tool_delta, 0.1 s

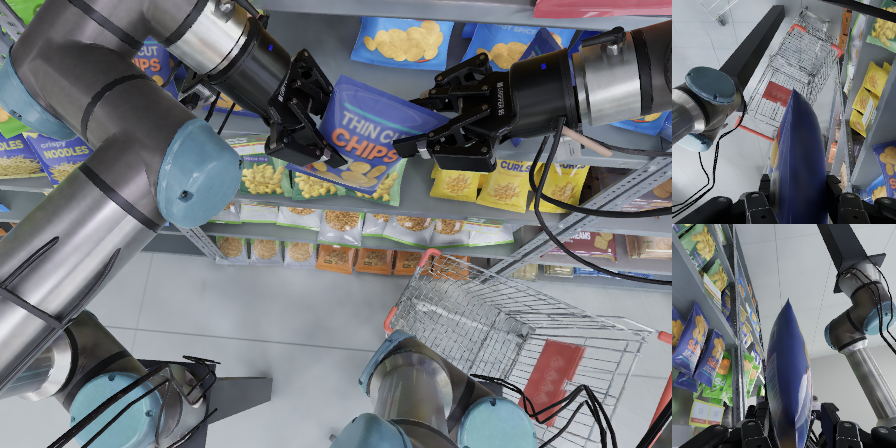R 76 459 258, -87 49 3, -13 -18 -97, 47. L 2 504 264, 64 74 -22, 14 17 98, 45. Camera 840, 0 95 31, 100 0 0

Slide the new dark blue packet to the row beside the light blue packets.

R503498500501467500501 L500500500500500500461
